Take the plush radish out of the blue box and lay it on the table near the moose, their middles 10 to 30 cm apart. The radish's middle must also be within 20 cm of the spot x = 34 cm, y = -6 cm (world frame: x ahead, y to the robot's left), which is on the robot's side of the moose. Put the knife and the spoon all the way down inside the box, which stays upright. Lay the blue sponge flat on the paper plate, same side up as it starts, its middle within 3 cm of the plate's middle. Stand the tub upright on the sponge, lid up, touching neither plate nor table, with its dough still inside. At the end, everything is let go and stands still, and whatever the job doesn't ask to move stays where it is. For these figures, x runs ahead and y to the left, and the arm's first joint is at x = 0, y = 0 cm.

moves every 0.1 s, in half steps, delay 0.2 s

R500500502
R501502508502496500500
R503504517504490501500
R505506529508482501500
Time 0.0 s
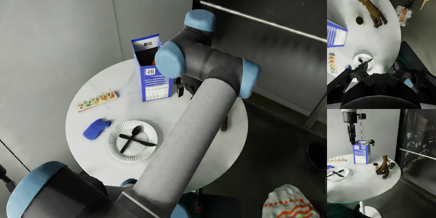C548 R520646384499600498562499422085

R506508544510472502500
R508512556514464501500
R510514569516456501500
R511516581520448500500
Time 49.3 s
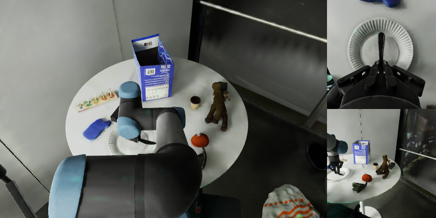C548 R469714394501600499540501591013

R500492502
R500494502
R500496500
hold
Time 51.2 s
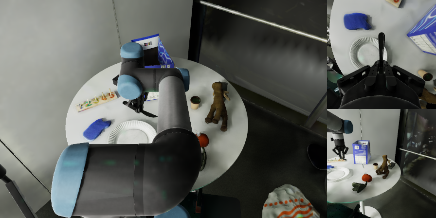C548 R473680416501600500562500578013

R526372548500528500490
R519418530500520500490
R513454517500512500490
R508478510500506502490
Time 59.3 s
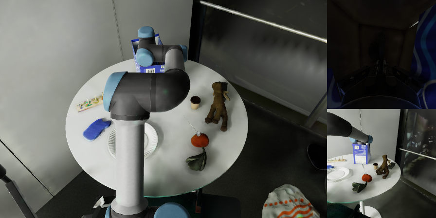C548 R483714491508600502596492528013

R498504498500500500507
R498504498
R498490498
R498478498
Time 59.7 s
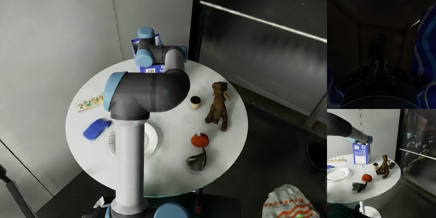C548 R483714491508600502596492528022

R498466500
R498454500
R498444502
R498438502
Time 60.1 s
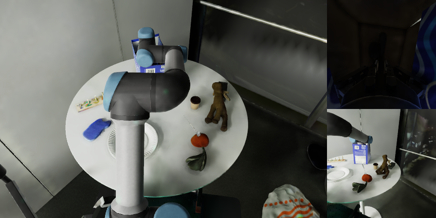C548 R483714490508600502596492528022

R498436502
R500434502
R500434502
R499434504
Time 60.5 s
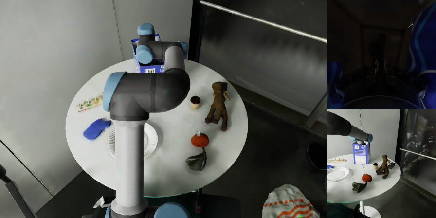C548 R483708490508600501596492528022

R499434504
R499434504
R500434502
R498434502
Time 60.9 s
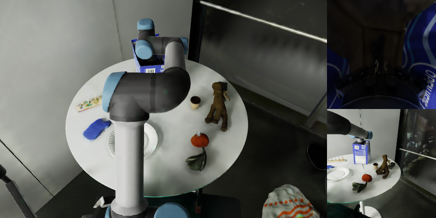C548 R483703490508600501596492528022

R498434502
R498434502
R496434501502498502500
R496434499
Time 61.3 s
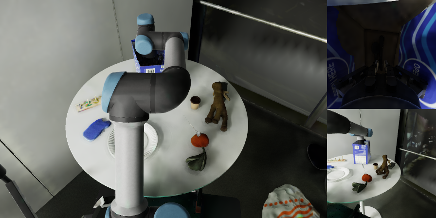C548 R483697490508600501596492528022

R496432499501498504500
R496432499501500504500
R496432499501500506500
R498434500
